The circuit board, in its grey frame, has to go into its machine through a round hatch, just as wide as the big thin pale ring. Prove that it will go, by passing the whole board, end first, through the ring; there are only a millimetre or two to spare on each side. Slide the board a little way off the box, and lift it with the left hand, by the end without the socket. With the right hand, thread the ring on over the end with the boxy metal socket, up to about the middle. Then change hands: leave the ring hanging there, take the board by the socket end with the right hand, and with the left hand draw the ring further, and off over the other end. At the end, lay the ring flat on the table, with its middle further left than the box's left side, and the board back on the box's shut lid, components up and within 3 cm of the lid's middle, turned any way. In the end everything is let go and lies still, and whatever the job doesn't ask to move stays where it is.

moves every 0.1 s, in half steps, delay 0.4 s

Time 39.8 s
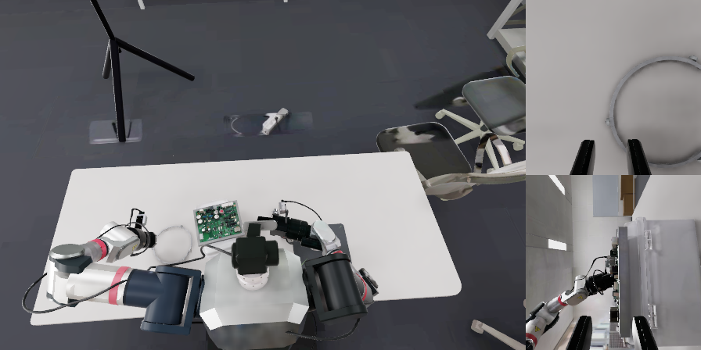C560 R492785362403500524500600499034e577761292 L374805347498596526600500507026e370693292

hold
hold
hold
hold
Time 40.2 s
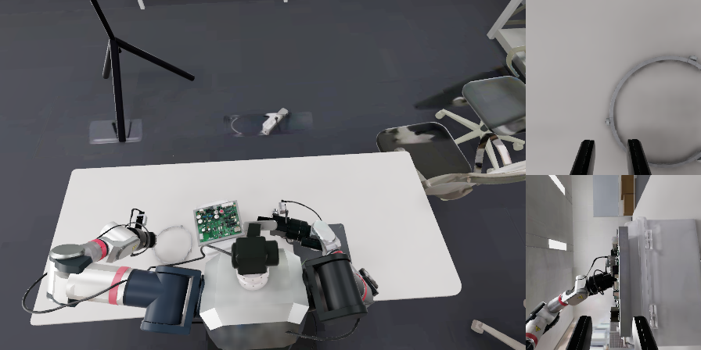C560 R492785362403500524500600499034e577761292 L374805347498596526600500507026e370693292

hold
hold
hold
hold
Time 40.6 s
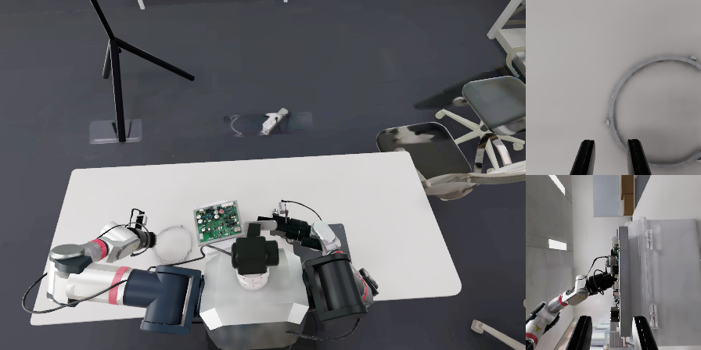C560 R492785362403500524499600499034e577761292 L374805347498596526600500507026e370693292

done
